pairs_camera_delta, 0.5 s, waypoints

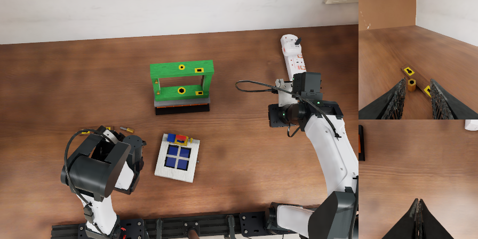R 307 -13 824, -3 1 100, 100 -7 3, 0. L -272 53 890, -74 -50 45, 64 -74 21, 36. Camera 909, -1 -36 -93

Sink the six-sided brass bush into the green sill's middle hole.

R: rotation rx=+0.1 ry=-0.1 rz=+0.0 | L: position x=-8 y=+13 z=+11 rotation rx=-3.4 ry=-1.2 rz=+0.2 grip=-1
